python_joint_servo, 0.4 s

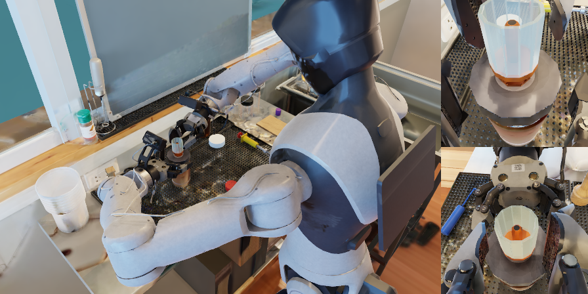R joints 32 -83 -51 -75 6 -45 -28, 428 144 178, -17 94 -29, 99 16 -3, 50. L joints 10 -24 6 -90 38 -47 31, 427 150 126, 16 -98 -15, -99 -17 0, 95. Camera -282 681 903, 54 -55 -64, -71 -70 0
right.servo_j([0.562, -1.455, -0.882, -1.316, 0.109, -0.782, -0.492])
right.gripper.move(0.050)
left.servo_j([0.174, -0.423, 0.111, -1.578, 0.670, -0.825, 0.540])
left.gripper.move(0.095)

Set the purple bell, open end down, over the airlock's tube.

right.servo_j([0.584, -1.405, -0.894, -1.336, 0.077, -0.809, -0.504])
right.gripper.move(0.051)
left.servo_j([0.174, -0.314, 0.115, -1.678, 0.620, -0.765, 0.499])
left.gripper.move(0.093)
